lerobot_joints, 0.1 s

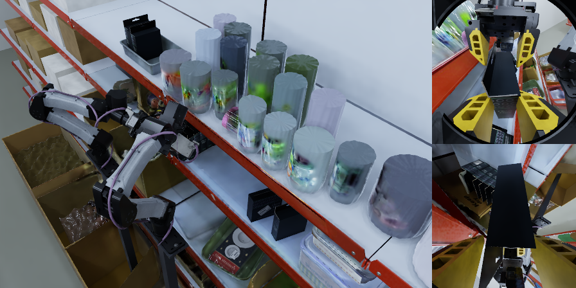R joints 22 46 65 -69 -27 99, 148 -91 274, 37 63 -68, -79 -17 -59, 67. L joints -51 33 24 1 18 35, 136 -20 249, 35 -93 -13, -81 -23 -54, 31. Camera -344 -961 1118, 47 58 -67, 77 -63 0
{"right_j1.pos": 22.1, "right_j2.pos": 45.5, "right_j3.pos": 64.8, "right_j4.pos": -68.8, "right_j5.pos": -26.6, "right_j6.pos": 98.6, "right_grip.pos": 71, "left_j1.pos": -51.1, "left_j2.pos": 33.1, "left_j3.pos": 24.3, "left_j4.pos": 1.2, "left_j5.pos": 17.8, "left_j6.pos": 35.1, "left_grip.pos": 33}

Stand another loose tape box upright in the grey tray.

{"right_j1.pos": 11.3, "right_j2.pos": 46.2, "right_j3.pos": 71.4, "right_j4.pos": -80.2, "right_j5.pos": -31.8, "right_j6.pos": 85.4, "right_grip.pos": 72, "left_j1.pos": -41.2, "left_j2.pos": 25.6, "left_j3.pos": 25.7, "left_j4.pos": -0.2, "left_j5.pos": 30.2, "left_j6.pos": 37.1, "left_grip.pos": 0}
